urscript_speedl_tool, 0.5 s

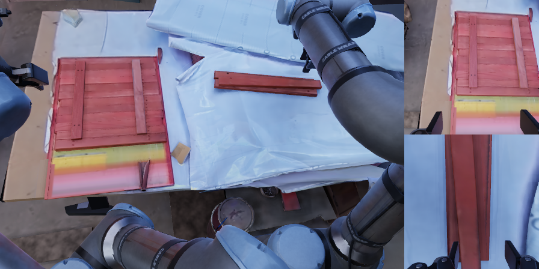R 409 657 715, 4 100 1, 7 -2 100, 56. L -338 480 394, -6 88 46, 98 -3 19, 87. Camera 908, 8 84 53, 100 -9 0

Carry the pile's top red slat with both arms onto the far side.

speedl(in_tool([-0.012, -0.009, -0.001, 0.01, 0.00, -0.03]), a=5) # right
rq_move(91) # right
speedl(in_tool([0.000, 0.000, 0.000, 0.00, 0.00, 0.00]), a=5) # left
rq_move(1) # left
